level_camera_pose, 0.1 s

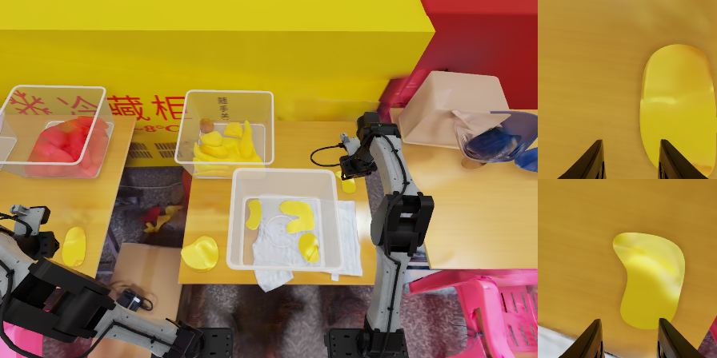R 278 836 456, -10 99 5, 96 9 25, 34. L -575 790 206, -14 95 27, 98 10 15, 35. Camera 850, 2 88 47, 100 -2 0
R569709364490599505596509525034 L356697301486595527598510515035

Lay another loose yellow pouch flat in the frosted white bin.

R570709365488599505596510525035
